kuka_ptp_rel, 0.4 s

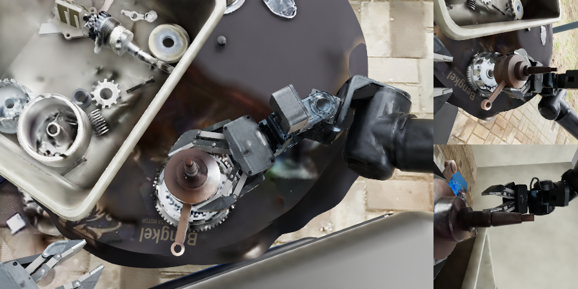R joints -25 -38 78 -83 -45 -35 48, 264 33 90, -18 98 8, 98 18 -4, 74. L joints -14 105 -69 -145 41 -2 -7, 201 184 132, 26 -72 -64, -94 -34 0, 32. Camera 157 22 797, 20 -7 -98, -31 -95 0

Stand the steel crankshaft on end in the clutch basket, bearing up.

R: PTP_REL {A1 0.03, A2 0.26, A3 -0.03, A4 0.14, A5 -0.07, A6 -0.42, A7 0.19}
R: GRIP(106.3)
L: GRIP(31.9)
